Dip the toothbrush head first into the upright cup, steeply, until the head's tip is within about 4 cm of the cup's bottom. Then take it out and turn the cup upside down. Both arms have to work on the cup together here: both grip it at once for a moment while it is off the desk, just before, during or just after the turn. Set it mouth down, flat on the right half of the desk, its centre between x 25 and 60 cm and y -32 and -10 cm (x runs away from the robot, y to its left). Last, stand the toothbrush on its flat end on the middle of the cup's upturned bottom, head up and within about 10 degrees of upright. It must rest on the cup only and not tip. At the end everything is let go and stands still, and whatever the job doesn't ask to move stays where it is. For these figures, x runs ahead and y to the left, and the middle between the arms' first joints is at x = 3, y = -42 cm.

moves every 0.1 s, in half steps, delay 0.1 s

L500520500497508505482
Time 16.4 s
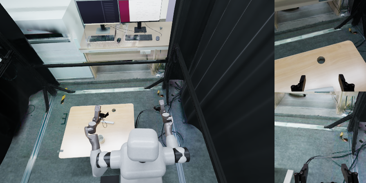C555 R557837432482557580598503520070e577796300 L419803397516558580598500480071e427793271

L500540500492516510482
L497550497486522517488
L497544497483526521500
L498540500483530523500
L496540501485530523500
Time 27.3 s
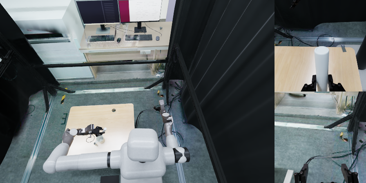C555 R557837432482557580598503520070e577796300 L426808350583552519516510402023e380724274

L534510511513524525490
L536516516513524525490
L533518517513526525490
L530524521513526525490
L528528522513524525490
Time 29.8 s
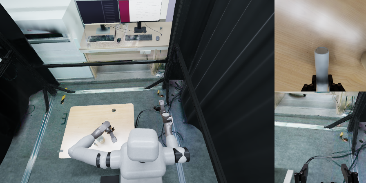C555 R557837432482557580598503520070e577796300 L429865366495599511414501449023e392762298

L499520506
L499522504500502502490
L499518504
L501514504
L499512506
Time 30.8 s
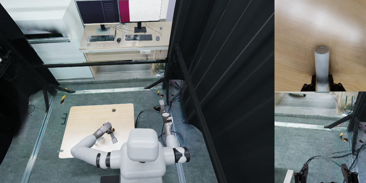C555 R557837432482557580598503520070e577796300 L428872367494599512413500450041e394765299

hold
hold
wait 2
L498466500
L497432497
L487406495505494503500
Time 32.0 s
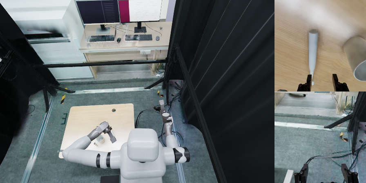C555 R557837432482557580598503520070e577796300 L424848362487598515420498440043e386752292

L464452460506480509495
L462458459508478510500
L468480467504484509500
L479496481503490507500
L486504489503492505500
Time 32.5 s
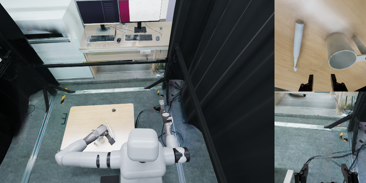C555 R557837432482557580598503520070e577796300 L415838354476595518431496427037e382743285

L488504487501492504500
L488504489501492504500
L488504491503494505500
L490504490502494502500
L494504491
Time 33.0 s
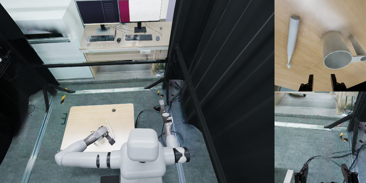C555 R557837432482557580598503520070e577796300 L412839353471594518436495423037e382742284

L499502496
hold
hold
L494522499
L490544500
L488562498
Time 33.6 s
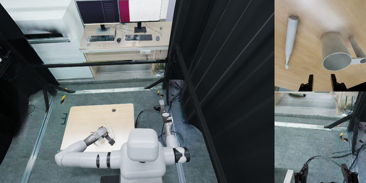C555 R557837432482557580598503520070e577796300 L411843352471594518437496422037e382744284

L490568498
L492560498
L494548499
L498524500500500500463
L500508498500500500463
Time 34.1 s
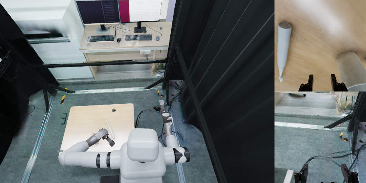C555 R557837432482557580598503520070e577796300 L409855352471594518437495422024e384749286

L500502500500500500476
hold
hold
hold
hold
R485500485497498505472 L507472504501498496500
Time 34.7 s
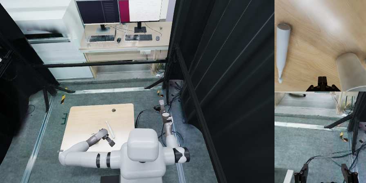C555 R557837432482557580598503520070e577796299 L409856352471594518437495422000e384749286

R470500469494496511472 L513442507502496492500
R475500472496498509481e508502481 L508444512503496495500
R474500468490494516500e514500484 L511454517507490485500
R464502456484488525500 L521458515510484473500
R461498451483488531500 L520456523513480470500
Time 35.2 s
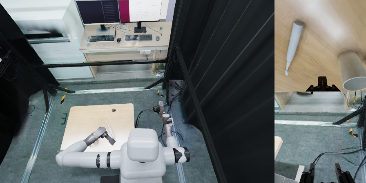C555 R549837424468560574595519525043e578797296 L414845354483597519443507418000e382743283

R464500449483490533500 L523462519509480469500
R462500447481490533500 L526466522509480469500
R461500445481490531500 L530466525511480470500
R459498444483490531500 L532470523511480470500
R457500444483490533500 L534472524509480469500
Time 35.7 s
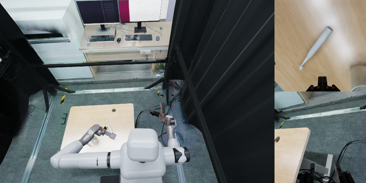C555 R537836410444558560582550529043e579797292 L423837360508596527465528411000e381735280

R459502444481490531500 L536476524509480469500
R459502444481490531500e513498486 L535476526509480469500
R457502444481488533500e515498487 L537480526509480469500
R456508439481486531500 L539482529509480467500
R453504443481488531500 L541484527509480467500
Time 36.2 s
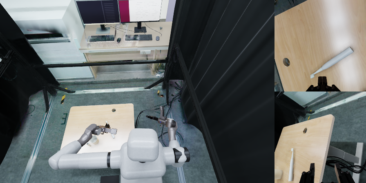C555 R526835397423546544560575527043e581797289 L434831367531587538492542409000e380733279

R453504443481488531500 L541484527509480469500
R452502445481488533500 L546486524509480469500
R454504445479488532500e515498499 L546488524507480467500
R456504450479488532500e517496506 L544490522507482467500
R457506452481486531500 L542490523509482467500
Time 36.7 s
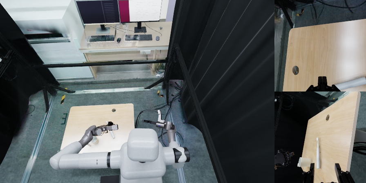C555 R514834383408526529532593517043e581797288 L445826374546572552521547415000e381736279

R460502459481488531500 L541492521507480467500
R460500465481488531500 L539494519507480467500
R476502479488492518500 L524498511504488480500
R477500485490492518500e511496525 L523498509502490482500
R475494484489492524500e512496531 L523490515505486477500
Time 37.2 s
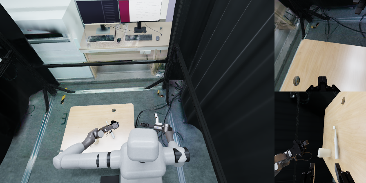C555 R506833376402506519507600506043e582796292 L453824379553557563544544422000e382742280

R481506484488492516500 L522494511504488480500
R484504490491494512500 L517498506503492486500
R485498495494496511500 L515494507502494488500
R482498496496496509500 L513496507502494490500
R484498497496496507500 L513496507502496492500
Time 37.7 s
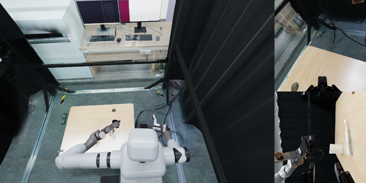C555 R502833373401496514496600499043e583796297 L457822382555547569555541427000e383746280

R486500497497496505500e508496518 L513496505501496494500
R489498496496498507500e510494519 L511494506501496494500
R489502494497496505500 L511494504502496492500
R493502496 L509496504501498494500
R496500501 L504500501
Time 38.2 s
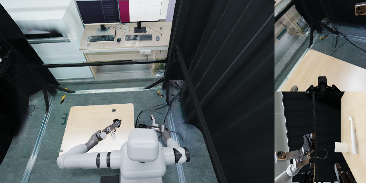C555 R499833372401490512490599496043e583795301 L460821383555543571560539430000e383748281

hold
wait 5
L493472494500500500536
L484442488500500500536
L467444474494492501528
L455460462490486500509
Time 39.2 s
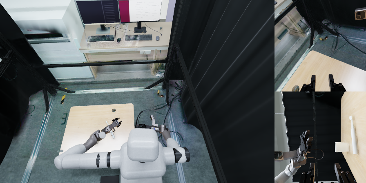C555 R499833372401490512490599496043e583795302 L458815382555543572562537430031e382742279

L449482452485482501500
L447494450484482501500
L446508448484482501500
L444512447485484501500
L446518448485484501500
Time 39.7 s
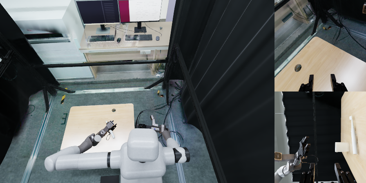C555 R499833372401490512490599496043e583795302 L445811371543552574573528437036e380722275

L445520450485484501500
L447522450486486499500
L445524451488486499500
L443528451488484499500
L441530453487484501500
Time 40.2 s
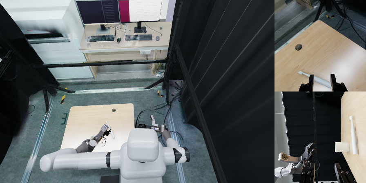C555 R499833372401490512490599496043e583795302 L430817358533560572582520446036e382710274

L443532453487486501500
L442532455487486501500
L443534453487484501500
L444534453488484499500
L444536455488484499500
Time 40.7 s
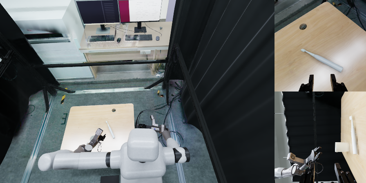C555 R499833372401490512490599496043e583795302 L418824348525567570588515454036e383707275

L444536455485486501500
L446538456485484501500
L446536458485484501500
L469524473492490500500
L474522480492490500500
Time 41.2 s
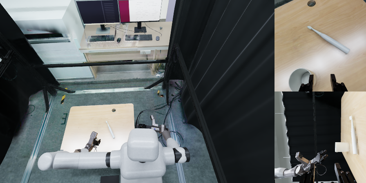C555 R499833372401490512490599496043e583795302 L405833338516575564593510466036e383707275

L472526478490488498500
L470526475490488500500
L481518484494492501500
L486516491494492501500
L486518491492492500500
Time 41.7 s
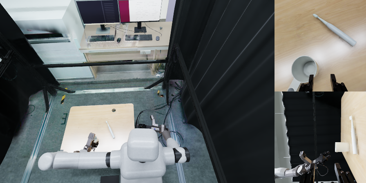C555 R499833372401490512490599496043e583795302 L400837334511579560596507473036e382708275

L489516496494492499500
L490512498496494499500
L492510498496496499500
L492510500496496499500
L492510500498494502500
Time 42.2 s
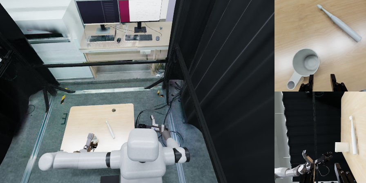C555 R499833372401490512490599496043e583795302 L397841332508582556598505479036e382709275

L492508500498494502500
L496506501
L499502504
hold
hold
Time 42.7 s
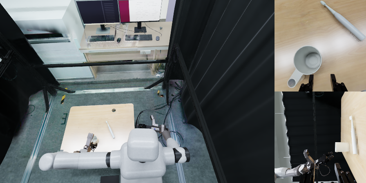C555 R499833372401490512490599496043e583795302 L396843331506583555598506481036e382711275

hold
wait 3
L501508515
L504516529
L507524542
L506528546
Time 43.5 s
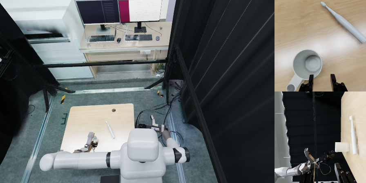C555 R499833372401490512490599496043e583795302 L396846336506583555598506481036e381715275

L505534542
Re515496507 L505538534
Re517494508 L504536521
R501506496 L501530515
L499516506500500500465
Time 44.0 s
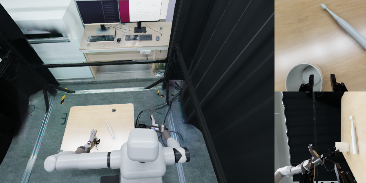C555 R499833372401491511490599496043e584795302 L398854343506583555598506481036e380725275

L500504502500500500465
L500500500500500500477
L500500500500500500495
L500500500500500500495
L500500500500500500495
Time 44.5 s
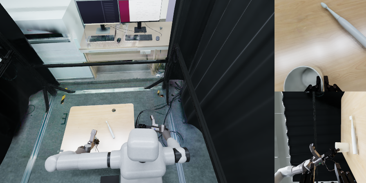C555 R499833372401490512490599496043e585794303 L397855343506583555598505481006e380726275

R500502498 L507470504501500496495
R499504496 L513442507502498492495
R497504495 L509452508
R498504491502504502500 L518460510505496485495
R496506489503506503500 L530458511508490473495
